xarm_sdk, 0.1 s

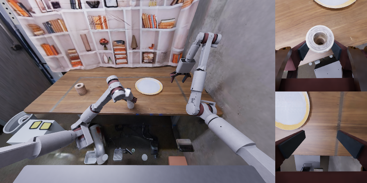R 687 -296 151, 21 1 -98, 1 -100 -1, 78. L 566 54 72, 45 -16 -88, -33 -94 0, 51. Base. Head 0 42. Camera 110 2 568, 75 0 -66, 0 -100 0
right.set_servo_cartesian([687.0, -295.5, 150.9, -179.6, -11.8, 0.5])
right.set_gripper_position(850)
left.set_servo_cartesian([566.1, 54.1, 71.7, -179.9, -28.7, -19.1])
left.set_gripper_position(552)
base.move(0.0, 0.0, 0.0)
head.move(0.0, 41.9)

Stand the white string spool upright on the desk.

right.set_servo_cartesian([687.0, -295.4, 150.9, -179.6, -11.9, 0.6])
left.set_servo_cartesian([579.7, 61.7, 90.9, -180.1, -28.7, -19.2])
left.set_gripper_position(101)
base.move(0.0, 0.1, 0.0)
head.move(0.0, 41.8)
